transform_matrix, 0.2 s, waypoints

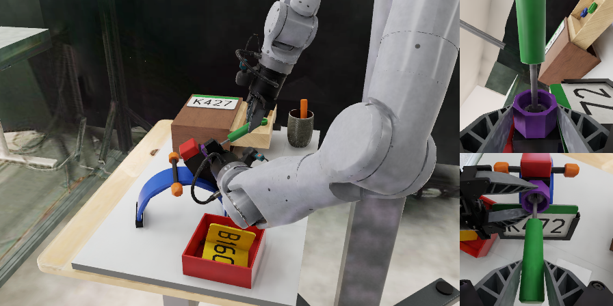R 299 -35 233, 32 13 -94, 39 -92 1, 20. L 383 9 176, 55 -83 -10, -44 -19 -87, 42. Camera 131 865 680, 20 -85 -49, -97 -23 0
right matrix: 0.865 0.389 0.317 0.299 0.368 -0.921 0.127 -0.035 0.341 0.007 -0.940 0.233; gripper: 0.020
left matrix: -0.707 -0.444 0.551 0.383 -0.524 -0.194 -0.829 0.009 0.475 -0.875 -0.096 0.176; gripper: 0.042

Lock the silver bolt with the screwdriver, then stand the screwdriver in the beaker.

right matrix: 0.866 0.388 0.316 0.302 0.367 -0.921 0.127 -0.035 0.341 0.006 -0.940 0.232; gripper: 0.000
left matrix: -0.706 -0.444 0.551 0.383 -0.525 -0.193 -0.829 0.009 0.475 -0.875 -0.097 0.176; gripper: 0.000
